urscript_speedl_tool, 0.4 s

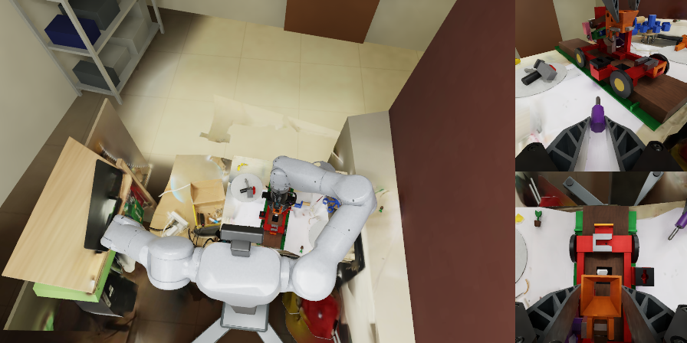R 111 1225 475, -2 96 -27, -98 4 20, 36. L -48 1305 393, 63 41 66, 70 6 -71, 14. Camera 1355, 2 88 48, 100 -2 0

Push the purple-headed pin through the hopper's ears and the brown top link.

speedl(in_tool([0.000, 0.000, 0.000, 0.00, 0.00, 0.00]), a=5) # right
rq_move(255) # right
speedl(in_tool([0.047, -0.019, 0.035, -0.33, 0.06, 0.10]), a=5) # left
rq_move(255) # left
